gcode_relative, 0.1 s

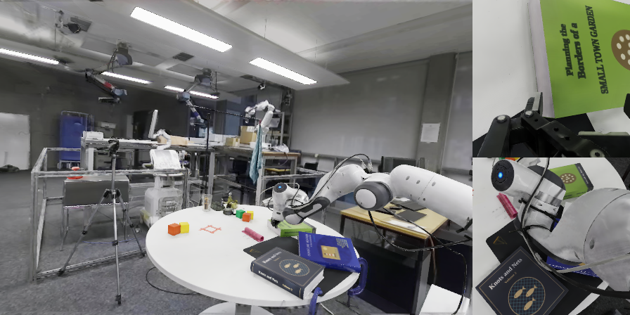R 842 -198 70, 28 -58 -77, -47 -78 41, 87. Camera 68 939 549, 73 -67 -7, -67 -74 8

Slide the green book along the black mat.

G4 P0
